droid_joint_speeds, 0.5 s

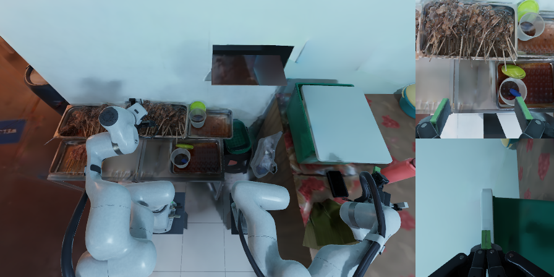R joints -8 -74 -82 -144 44 162 -27, 110 -816 264, 88 -47 1, 1 -1 -100, 0. L joints 6 -62 6 -161 0 125 10, 344 315 272, 44 -1 -90, 2 -100 2, 91. Camera -172 -19 1125, 46 0 -89, 0 -100 0

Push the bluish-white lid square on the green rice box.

[0.01, 0.00, -0.01, 0.01, 0.00, 0.00, -0.01, 1.00, 0.00, 0.00, 0.00, 0.00, 0.00, 0.00, 0.00, 0.00]
